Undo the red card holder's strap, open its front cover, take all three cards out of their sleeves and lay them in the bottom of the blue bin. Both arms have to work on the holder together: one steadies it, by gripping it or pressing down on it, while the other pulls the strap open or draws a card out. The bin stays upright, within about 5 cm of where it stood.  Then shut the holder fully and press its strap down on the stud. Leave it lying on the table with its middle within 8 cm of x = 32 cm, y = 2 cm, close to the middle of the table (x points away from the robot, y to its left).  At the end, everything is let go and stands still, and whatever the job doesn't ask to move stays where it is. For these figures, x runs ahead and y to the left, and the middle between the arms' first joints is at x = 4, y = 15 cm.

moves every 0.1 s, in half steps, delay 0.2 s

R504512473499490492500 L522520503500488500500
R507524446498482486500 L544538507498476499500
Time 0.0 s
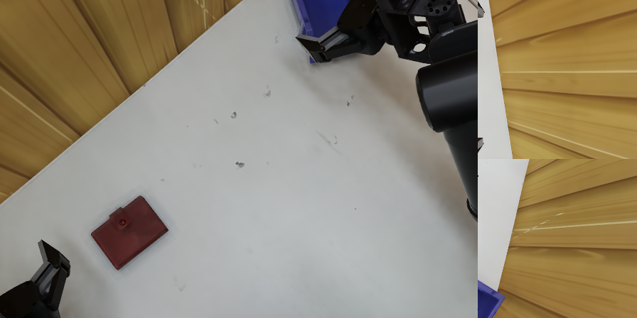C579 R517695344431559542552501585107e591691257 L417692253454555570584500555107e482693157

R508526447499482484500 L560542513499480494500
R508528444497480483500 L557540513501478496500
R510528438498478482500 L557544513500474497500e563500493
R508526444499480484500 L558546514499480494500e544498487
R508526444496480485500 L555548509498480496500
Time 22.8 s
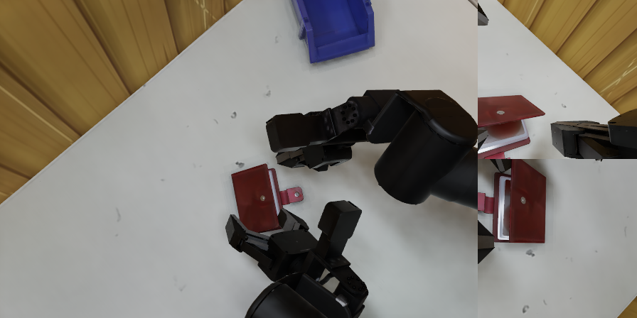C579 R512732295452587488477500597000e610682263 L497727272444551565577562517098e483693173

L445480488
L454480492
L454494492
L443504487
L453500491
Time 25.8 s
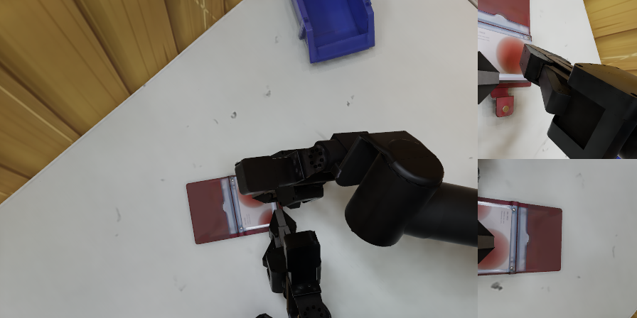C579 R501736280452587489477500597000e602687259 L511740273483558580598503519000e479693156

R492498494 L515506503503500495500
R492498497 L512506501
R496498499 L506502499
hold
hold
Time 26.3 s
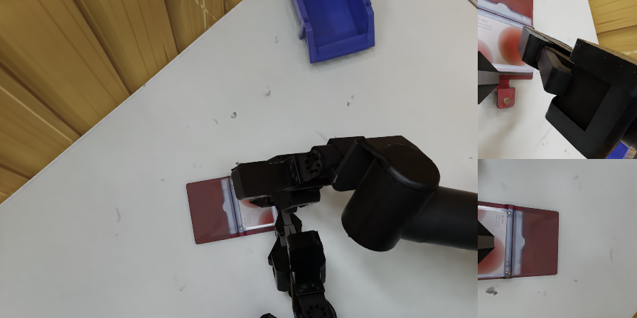C579 R500736279452587489477500597000e600688258 L513742273484557580598500519000e480693156

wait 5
R483512503499504502500 L502504501
R466526503499508502500 L505508503
R470532498 L504514501
R479530495 L504516501
R491524496 L500518500
R495518497 L502514501
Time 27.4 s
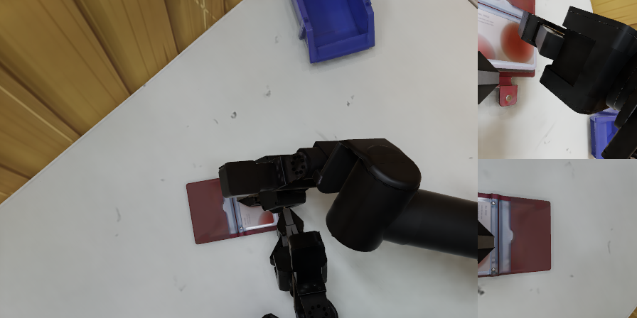C579 R495741280451586490481500598000e596690256 L514744273485557581598500519000e481693156

R499516494 L500508500
R500518493 L501506498
R500512493 L501506498
R500506493 L500506497
R494506491 L500506497
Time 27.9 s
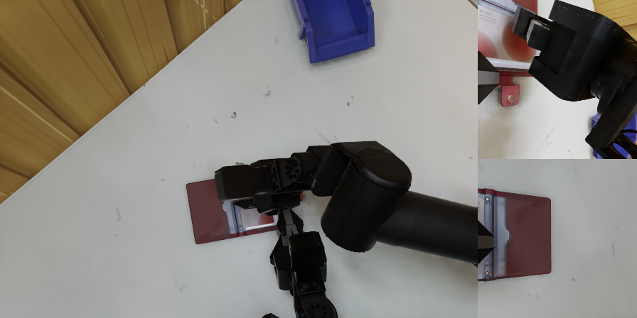C579 R493744279450586491481500598000e595690255 L514745274484556581598500519000e482693157

R485506490 L501506498
R490500493 L501506498
R498492499 L500506497
R510494503 L500506497
R520496507 L500506497
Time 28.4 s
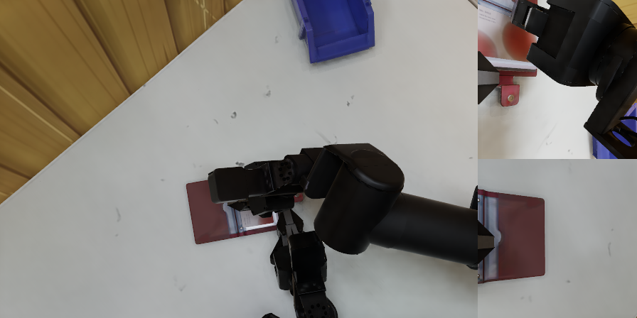C579 R491744278451586490481501598000e594691255 L514745274484556581598500519000e482693157

R518508503 L500506497
R508514496 L500506497e490498507
R502512494 L500506497e490498507
R500508493e503498507 L500506497
R493506490e496500509 L500506497
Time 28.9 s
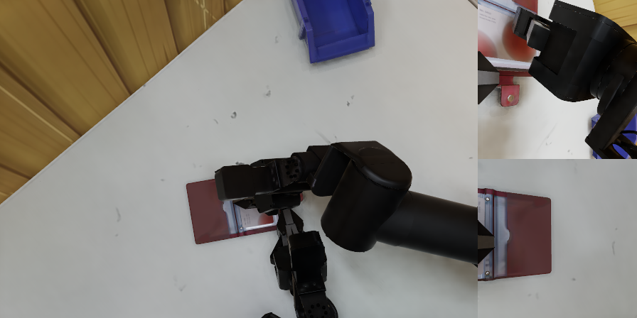C579 R493744279450586491481500598000e595690255 L514745274485556581598500519000e481693157

R488506489 L500506497
R490500493 L500506497
R498492499 L500506497
R502480501500500500525 L500506497
R500474503502500501525 L500506497
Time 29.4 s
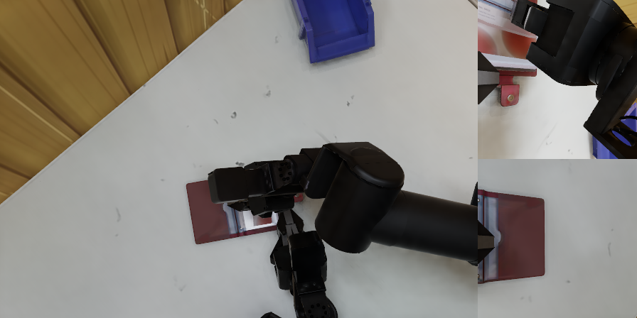C579 R491744278451586490481501598000e594690256 L514745274485556581598500519000e480693158

R502478501500498500519 L500506497
R497494498500498507530 L500506497
R492506494498500513526 L500506497
R498514489495500514517 L500506497
R499514492496500512505 L500506497
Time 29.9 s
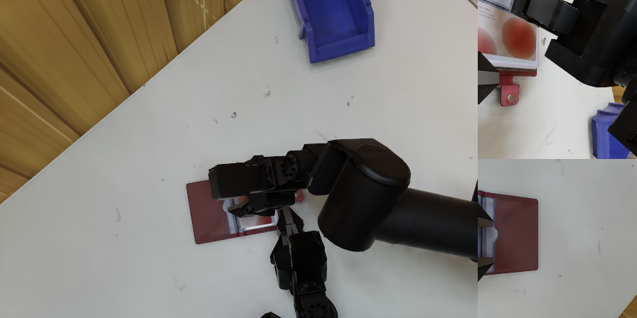C579 R490740278446583490481499598045e595690256 L514745274485556581598500519000e480693158

R499514492496500512500 L500506497
R499510494497500508500 L500506497
R504508498497500500525 L500506497
R501500498500500500525 L500506497e490498507
R500498497500500500540e506496512 L500506497e490498507
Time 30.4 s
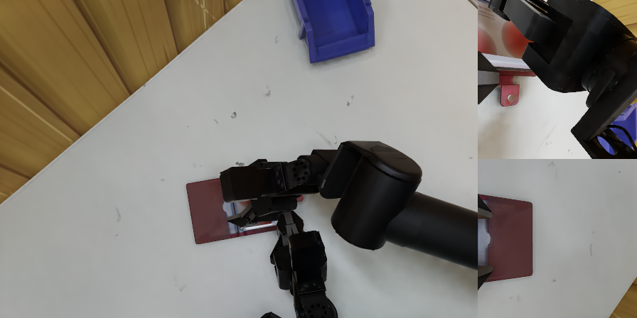C579 R489742277439579488481500598053e598690251 L514745274485556581598500519000e480693158

R500498497500500500528e505496513 L500506497
R500496500500498500516 L501506496
L501506496
L501506496
L501506496
